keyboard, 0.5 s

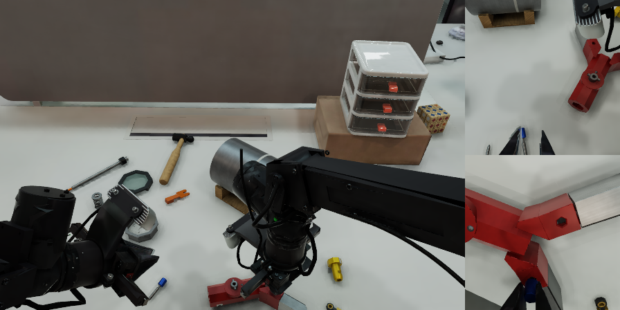R 74 555 339, -1 100 -1, 75 1 67, 9. L -126 477 341, 56 61 56, 71 -1 -71, 15. Camera 606, 0 63 77, 100 0 0

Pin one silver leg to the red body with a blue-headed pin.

R> d1 s1 z11
